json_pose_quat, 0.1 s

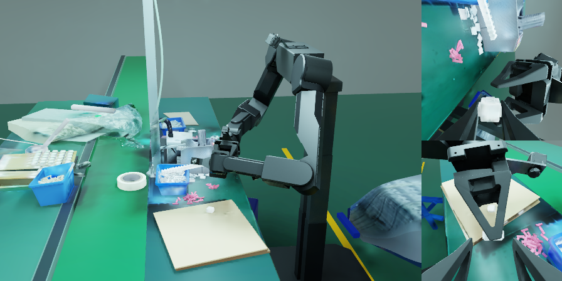R 293 51 149, 36 84 -40, 92 -39 -1, 50. L 304 74 146, -16 -89 -43, -17 -40 90, 26. Camera 527 1781 877, -10 -93 -34, -99 11 0
{"right": {"position": [0.293, 0.051, 0.149], "rotation": [0.303, -0.701, -0.459, -0.454], "gripper": 0.050}, "left": {"position": [0.304, 0.074, 0.146], "rotation": [0.534, 0.837, -0.116, -0.021], "gripper": 0.026}}

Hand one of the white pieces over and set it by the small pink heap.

{"right": {"position": [0.295, 0.055, 0.146], "rotation": [0.300, -0.703, -0.458, -0.453]}, "left": {"position": [0.305, 0.074, 0.146], "gripper": 0.015}}
